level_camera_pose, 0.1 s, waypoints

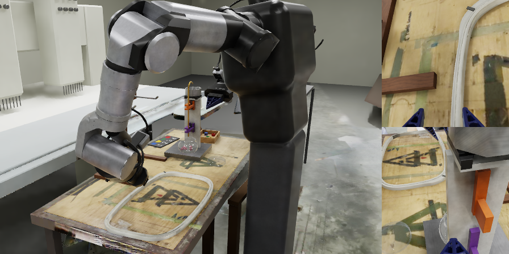R 68 326 1305, -50 31 -81, -85 -1 53, 0. L -163 437 896, 10 55 83, 88 34 -33, 33. Camera 497, 0 30 95, 100 0 0
R517581576450531419415499553000 L459609474510555583588534467033

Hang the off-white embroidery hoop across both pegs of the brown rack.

R517581576450531419415500552000 L458610472510555583588533467034
